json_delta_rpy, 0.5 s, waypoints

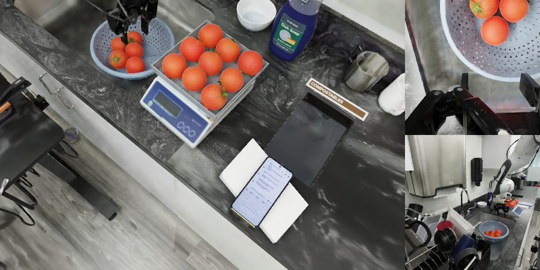R 487 -242 56, -15 0 -99, 98 -12 -15, 64. Camera 135 -717 672, 35 22 -91, 63 -78 6

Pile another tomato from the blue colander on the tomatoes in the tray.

{"arm": {"position": {"x": 18.5, "y": 30.5, "z": -63.7}, "rotation": {"roll": -1.9, "pitch": 0.6, "yaw": -13.3}}}
